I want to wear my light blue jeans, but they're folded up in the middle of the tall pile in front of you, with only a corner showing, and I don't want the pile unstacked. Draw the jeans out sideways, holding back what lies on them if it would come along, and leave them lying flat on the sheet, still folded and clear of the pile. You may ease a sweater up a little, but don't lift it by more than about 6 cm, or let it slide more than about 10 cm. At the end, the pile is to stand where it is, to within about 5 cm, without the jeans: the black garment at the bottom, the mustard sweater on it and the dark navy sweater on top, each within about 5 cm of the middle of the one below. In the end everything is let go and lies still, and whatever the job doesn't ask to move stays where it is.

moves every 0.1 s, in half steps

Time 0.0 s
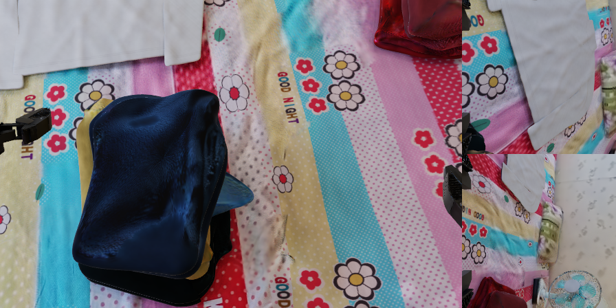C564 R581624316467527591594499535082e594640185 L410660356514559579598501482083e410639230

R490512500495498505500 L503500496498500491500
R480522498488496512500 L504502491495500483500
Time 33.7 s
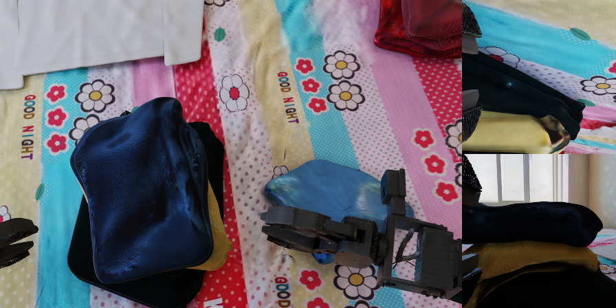C564 R513660300404510526510599497053e611637217 L414686302568556547546417532040e384617208

R511494494 L485502495
R509496498 L489506496e492484498
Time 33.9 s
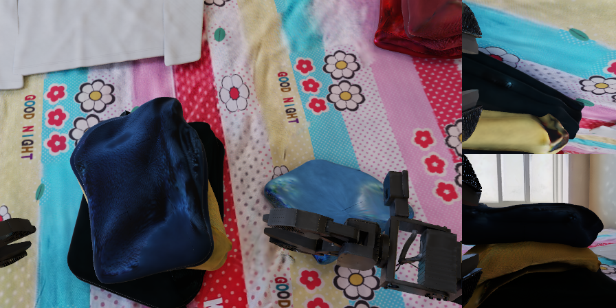C564 R514659299404510526510599497053e612636216 L413686301568556547546417532040e384616207

R506498501 L491506496e492486500
R504498501 L493510495
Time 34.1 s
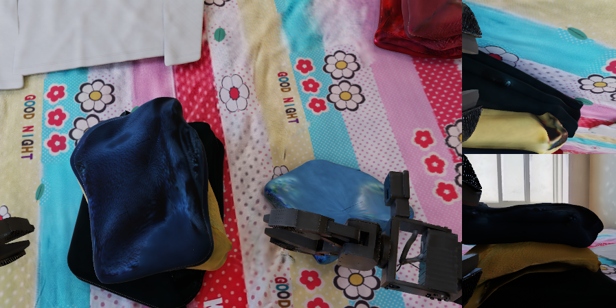C564 R514659299404510526510599497053e612636216 L413685301568556547546417532040e383615207

R504498501 L493512495
R504500503 L493510497
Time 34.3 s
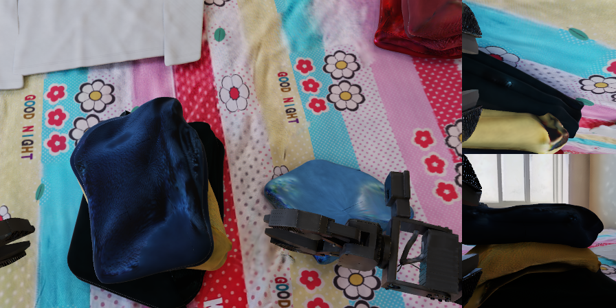C564 R514659299404510526510599497053e612636216 L413686301568556547546417532040e383615207

L493510497
L493508497
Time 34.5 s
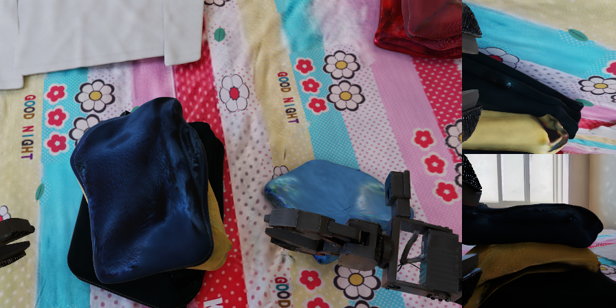C564 R514659299404510526510599497053e612636216 L413686301568556547546417533040e383615207

L494506497
L496504499
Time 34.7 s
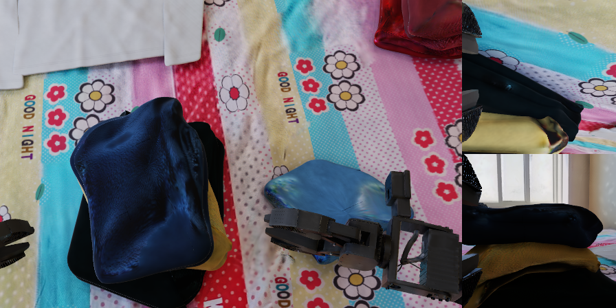C564 R514659299404510526510599498053e612636216 L413686301568557547546418533040e383615207

hold
hold
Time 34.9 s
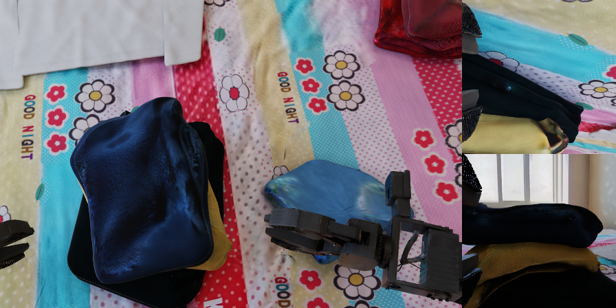C564 R514659299404510526510599498053e612636216 L412687301567557547547418533040e383615207

hold
hold
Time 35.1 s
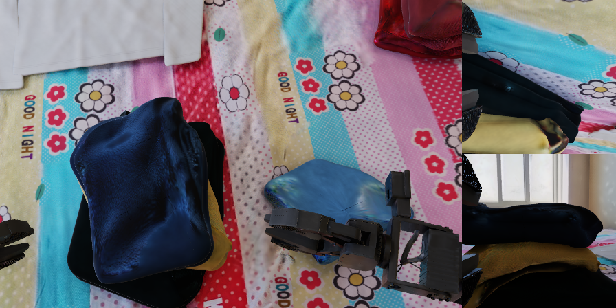C564 R514659299404510526510599497053e612636216 L412687301567557547547418533040e383615207

hold
hold
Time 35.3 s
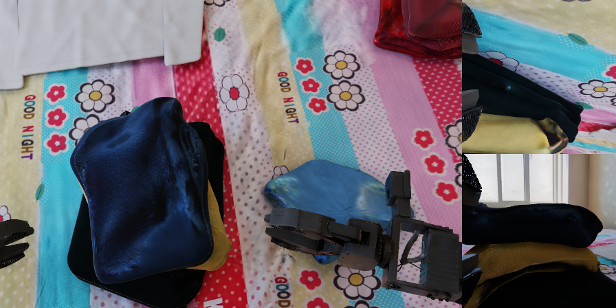C564 R514659299404510526510599497053e612636216 L412687301567557547547418533040e383615207

hold
hold
